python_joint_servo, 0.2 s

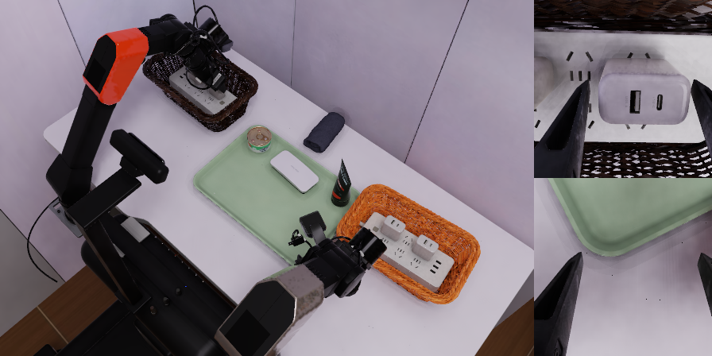R joints -3 85 -50 34 35 -66, 249 -252 110, 38 56 -74, 89 -44 12, 70. L joints -6 126 -110 50 2 -8, 462 280 79, 38 0 -92, 0 -100 0, 61. Camera -163 -492 1115, 40 37 -84, 68 -74 0
right.servo_j([-0.061, 1.477, -0.880, 0.599, 0.608, -1.148])
right.gripper.move(0.070)
left.servo_j([-0.110, 2.193, -1.922, 0.876, 0.041, -0.140])
left.gripper.move(0.061)

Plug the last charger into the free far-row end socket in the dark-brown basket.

left.servo_j([-0.111, 2.193, -1.933, 0.883, 0.042, -0.141])
left.gripper.move(0.064)
